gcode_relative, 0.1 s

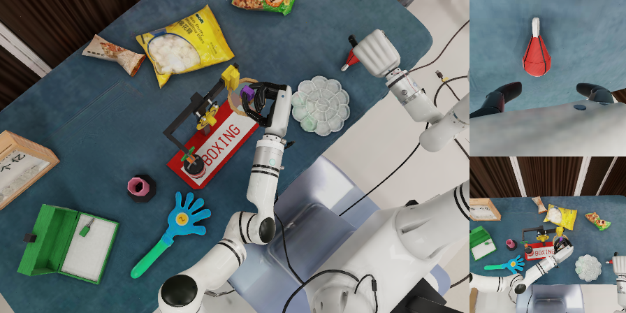R 364 -445 80, 39 -40 -83, 92 16 36, 68, tips -1 87 132, -12 147 148, -18 69 92, -34 75 80, -51 77 69. L 457 -80 235, 90 9 -42, 10 -99 1, 14, tips -3 100 113, 16 116 144, 20 69 88, 37 74 78, 53 77 69. Camera 256 158 1052, 13 -14 -98, -69 -73 1

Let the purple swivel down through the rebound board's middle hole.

T1 G91 G1 X0.0 Y0.0 Z0.0 A0.0 B0.0 C0.0 S74.5
T2 G91 G1 X-0.7 Y0.2 Z-1.3 A0.0 B0.0 C0.0 S0.0
